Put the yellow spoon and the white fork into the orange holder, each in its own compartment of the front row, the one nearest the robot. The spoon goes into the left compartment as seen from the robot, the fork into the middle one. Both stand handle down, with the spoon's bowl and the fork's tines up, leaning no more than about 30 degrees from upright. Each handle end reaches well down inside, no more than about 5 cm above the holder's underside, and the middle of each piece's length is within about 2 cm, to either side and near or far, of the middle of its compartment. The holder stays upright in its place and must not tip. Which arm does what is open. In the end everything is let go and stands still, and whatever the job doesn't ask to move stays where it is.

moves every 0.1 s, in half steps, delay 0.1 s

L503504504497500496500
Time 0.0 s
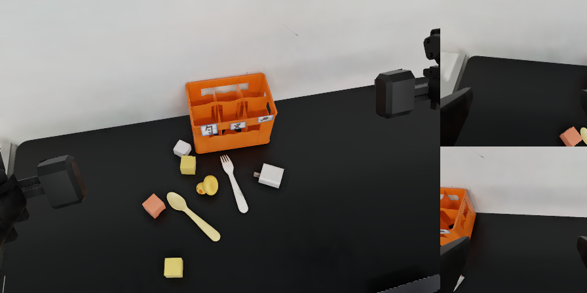C560 R574610342480565574597499526085 L429615300478562576596499529086

L514518518492500489500
L529534531483498477500
L546550544475496466500
L559566549466492462500
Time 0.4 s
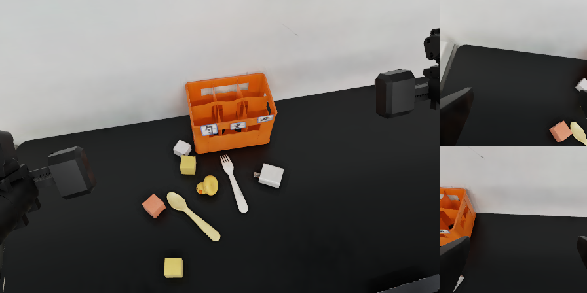C560 R574610342480565574597499526085 L433620304485570570595491530086

L574580550459488459500
L585590546451484459500
L594598538446482464500
L597600527443478471500
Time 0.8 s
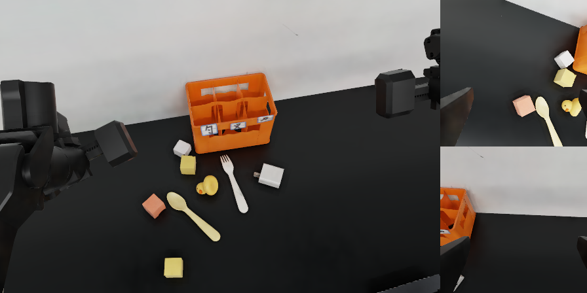C560 R575610342480565574597499526085 L448637313501590544587477543086

L597600515443478479500
L591594504446476485500
L583584495451478492500
L567570488459480498500
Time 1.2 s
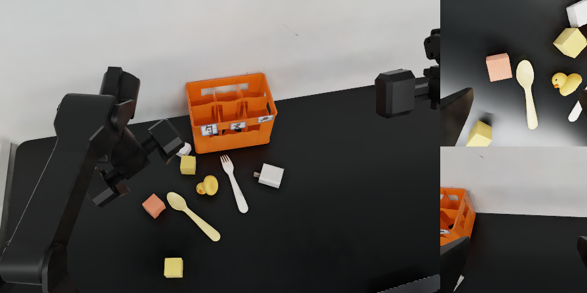C560 R575610342480565574597499526085 L467656315510599508576487563086

L551552490470486502500
L529530492482492502500
L514514497494496499500
hold
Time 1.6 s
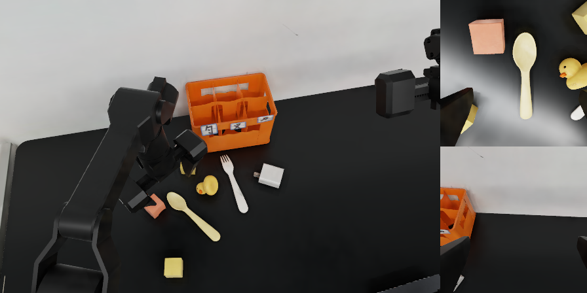C560 R575610342480565574597499526085 L476666313510599490570500571086

hold
hold
hold
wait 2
L505508497503498504460
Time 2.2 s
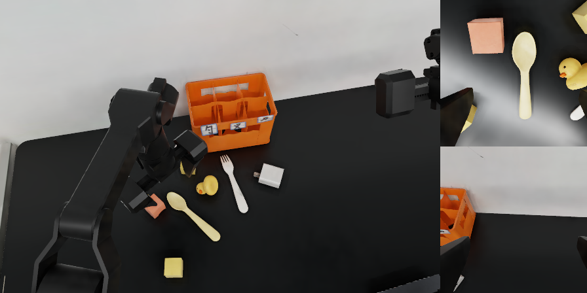C560 R575610342480565574597499526085 L476666313510599490570500571086

L511520494506498507460
L512526489506496507463
L511522492505496505484
L509522492505496505506
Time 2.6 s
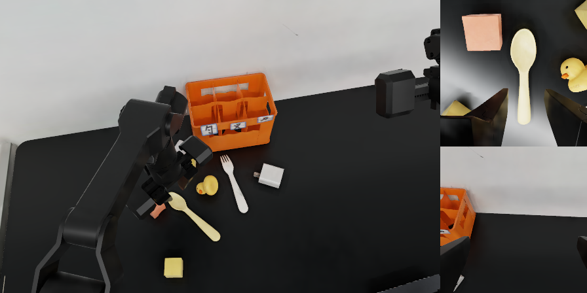C560 R575610342480565574597499526085 L478669312507600494569500573033

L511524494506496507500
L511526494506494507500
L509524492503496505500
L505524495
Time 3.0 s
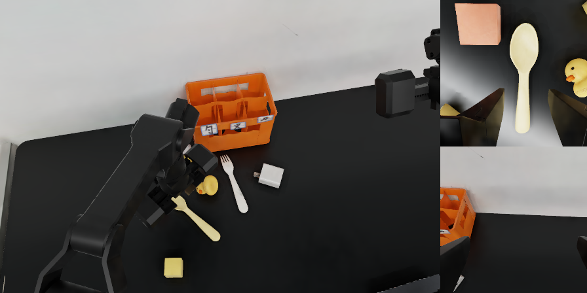C560 R575610342480565574597499526085 L480674310503600497566500575036

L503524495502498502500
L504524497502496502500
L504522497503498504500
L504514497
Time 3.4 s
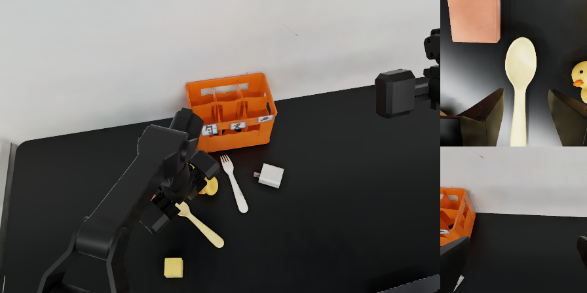C560 R575610342480565574597499526085 L481679310502600499565500576036

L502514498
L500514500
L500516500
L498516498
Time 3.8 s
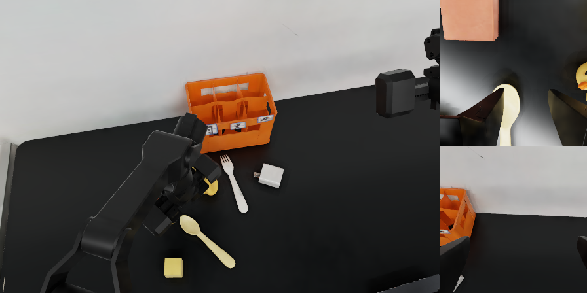C560 R575609342480565574597499526085 L481682309501600500565500576036

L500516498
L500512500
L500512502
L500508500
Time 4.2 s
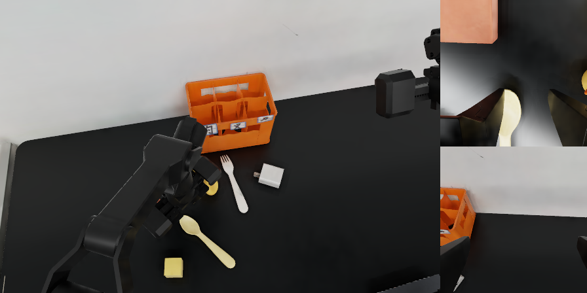C560 R575610342480565574597499526085 L481684309501600500565500576036

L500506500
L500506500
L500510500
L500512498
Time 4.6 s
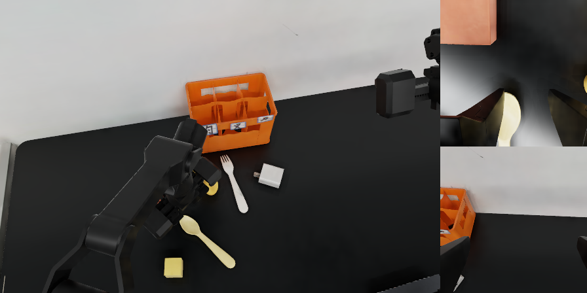C560 R575610342481565574597499526085 L481685309501600500565500576036

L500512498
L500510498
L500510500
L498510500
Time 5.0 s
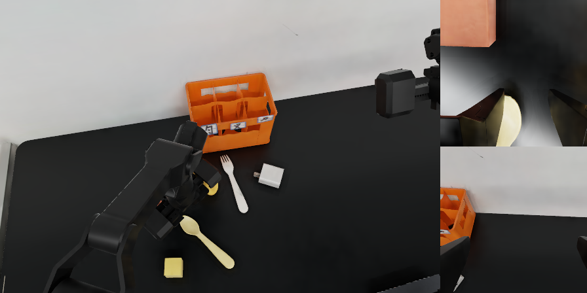C560 R575610342481565574597499526085 L481687309501600500565500576036

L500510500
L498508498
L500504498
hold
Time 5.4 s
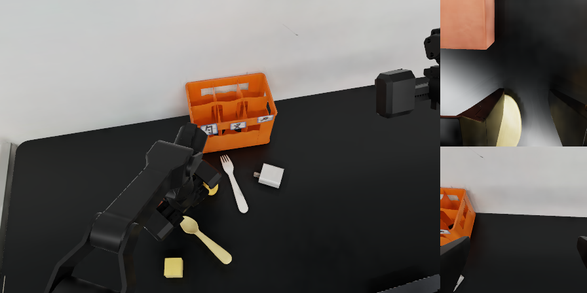C560 R575610342481565574597499526085 L481689309501600500565500576036

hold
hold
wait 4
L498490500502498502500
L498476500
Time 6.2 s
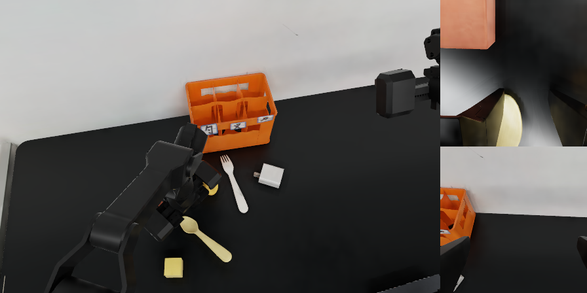C560 R575610342481565574597499526085 L481689309500600500565500576036

L500470500503498504500
L502468500503498504500
L500470500503498504500
L498478500
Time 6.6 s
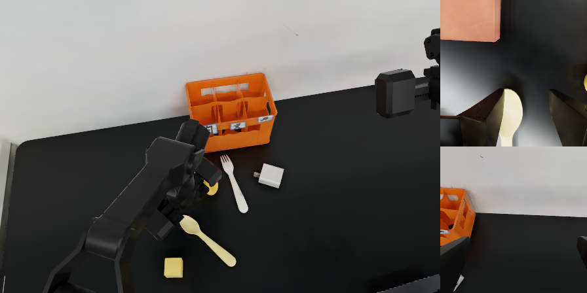C560 R575610342481565574597499526085 L481683309498600501564500577036

L499478496502494500534
L499474496502488498534
L499472496500486498521
L498478490496480493500
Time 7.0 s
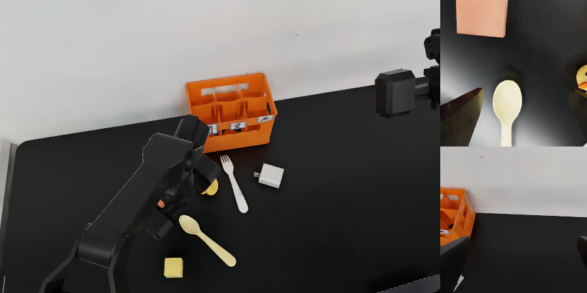C560 R575610342481565574597499526085 L481679308498600502560500580070

L499482486495474487500
L499486484493468485500
L499488484493468485500
L498488482493468485500
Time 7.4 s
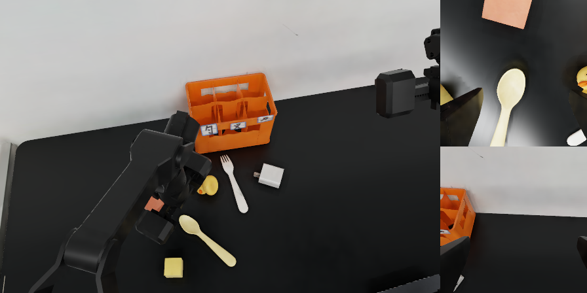C560 R575610342481565574597499526085 L480675305507600498541499591070

L499488484493470485500
L498492490494482491500
L500496498497494496500
hold
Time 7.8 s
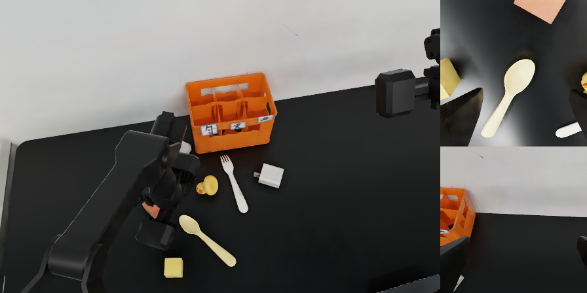C560 R575610342481565574597499526085 L480674303514599496528500596070

hold
hold
hold
L505502497500514500476
L511506494500530498476
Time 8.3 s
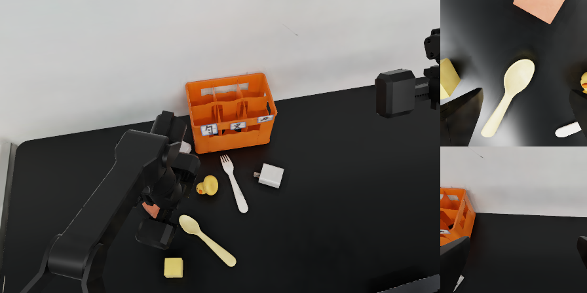C560 R575610342481565574597499526085 L480674303514599496529500596063

L513506491500538498490
L511506494500538498510
L511508494499534496500
L509514494499530496500
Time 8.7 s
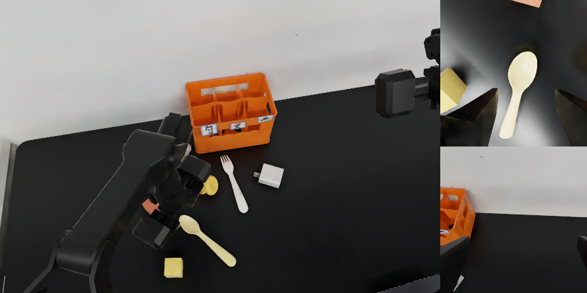C560 R575610342481565574597499526085 L483675302514599491554500584045

L507518494500522498500
L505522495498514500500
L504522497498508500500
L502516498
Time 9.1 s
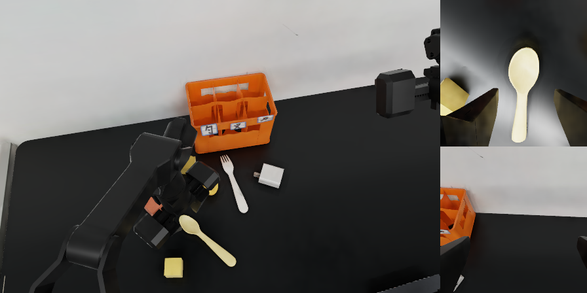C560 R575610342481565574597499526085 L484679301514598489563500578045

L500512500
L500512500
L500516498
L500516498
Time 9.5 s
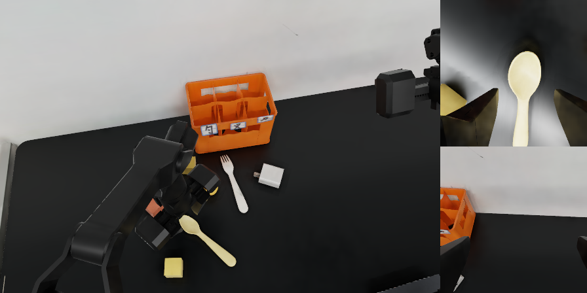C560 R575610342481565574597499526085 L484682301514598489563500577045

L500514498
L500512498
L500510500
L500506500
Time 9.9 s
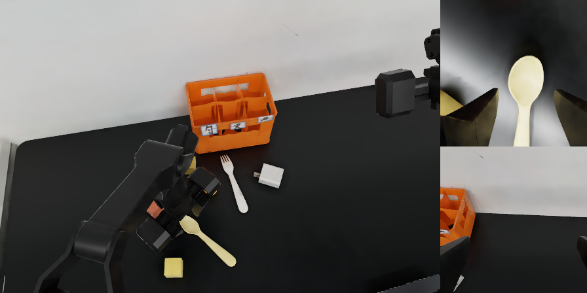C560 R575610342481565574597499526085 L484684301514598489564500577045

L500506500
L500508500
L500510498
L500510498
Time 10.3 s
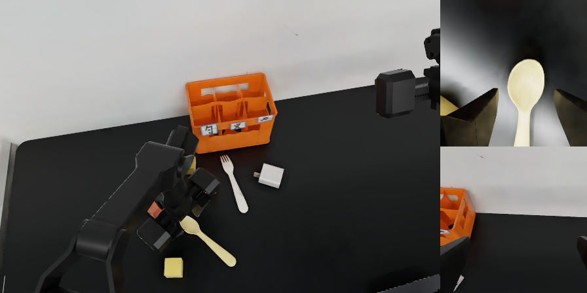C560 R575610342481565574597499526085 L484686301514598489564500577045

L500510498
L500510498
L500510498
L500510500
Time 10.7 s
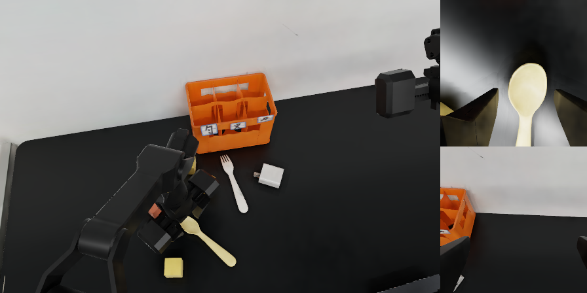C560 R575610342481565574597499526085 L484687301514598489564500577045

L500510500
L500508498
hold
hold
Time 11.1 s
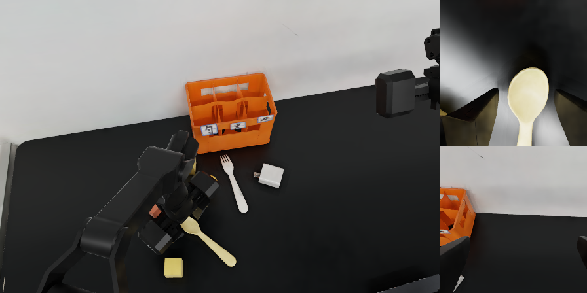C560 R575610342481565574597499526085 L484689301514598489564500577045

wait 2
L500502500
L500502500
L500502500500502500495
L502502500500502500495
L498500500500500500490
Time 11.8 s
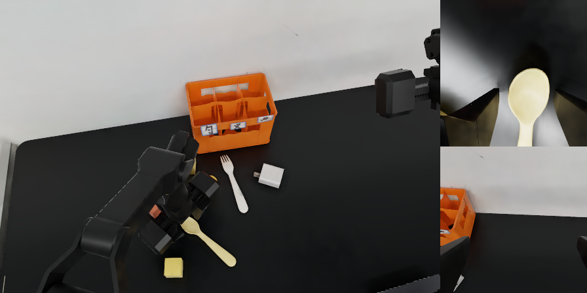C560 R575610342481565574597499526085 L484689301514598489564500577040

L500500500500500500490
L500502500500500500490
L500500502502500500490
L500500500500500500495
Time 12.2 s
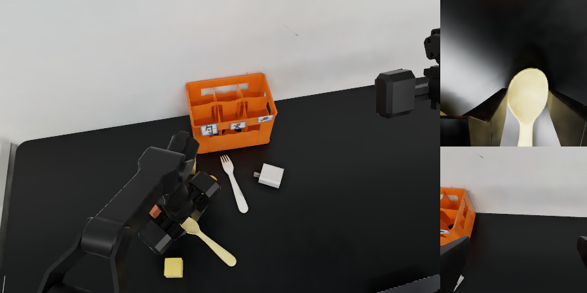C560 R575610342481565574597499526085 L484689301514598489564500577031

L500500500500500500490
L500500500500500500495
L502502498500500500495
L500488500502500502495
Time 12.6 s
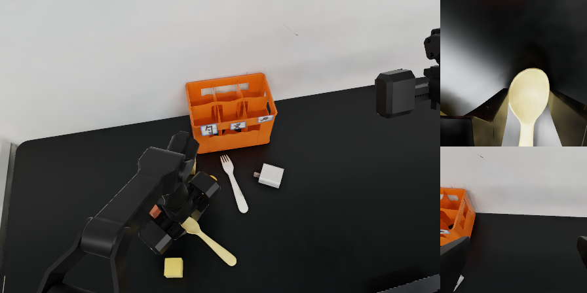C560 R575610342481565574597499526085 L484689301514598489564500577029

L500476500503500504505
L500470500
L500470500503500504500
L500470500505500505500
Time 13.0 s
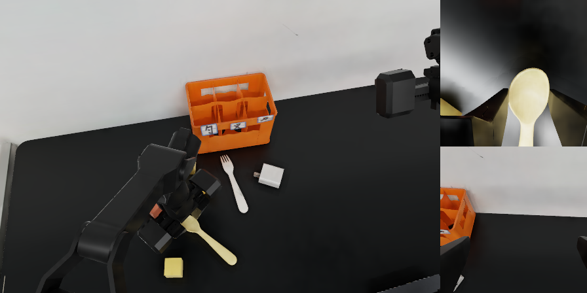C560 R575610342481565574597499526085 L484685301512599490564500577029

L500468502507500507500
L500470502508500509500
L500468502508500509500
L498472502508500509500
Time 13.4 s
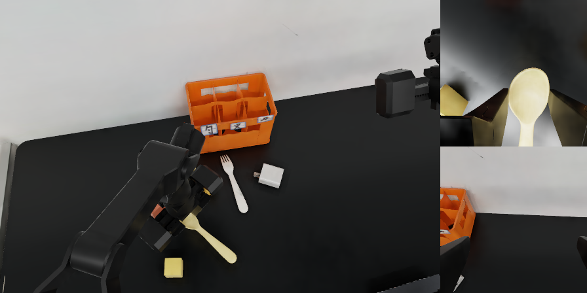C560 R575610342481565574597499526085 L484679301507600495564499577029

L501472504510502508500
L502472508510504510500
L502470510510504510500
L502470508512504510500
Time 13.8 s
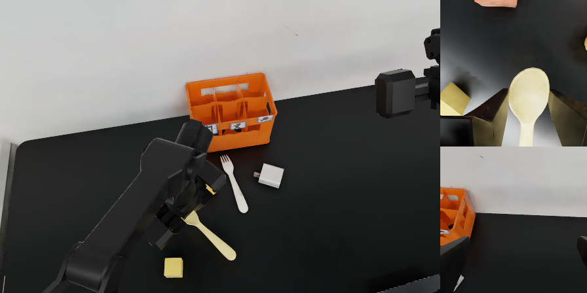C560 R575610342481565574597499526085 L484673302500600501566499575029

L501476506510504508500
L502478510509506506500
L503478516511510506500
L506476519514512507500
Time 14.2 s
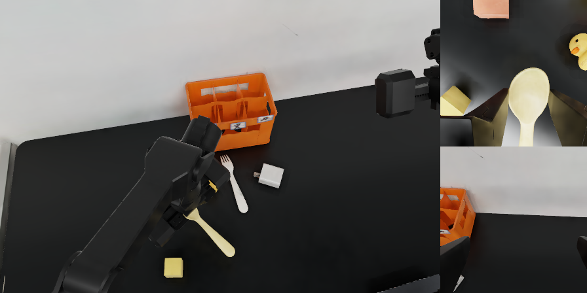C560 R575610342481565574597499526085 L484668304495599509569497572029

L506478517512512508500
L506478519512512508500
L506478521514514507500
L507476523514514507500
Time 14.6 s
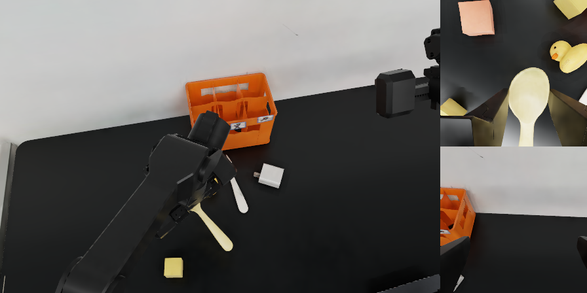C560 R575610342481565574597499526085 L485664308491598518575495566029

L506480517511512506500
L506480519513514505500
L506480519513514505500
L508478521514516507500
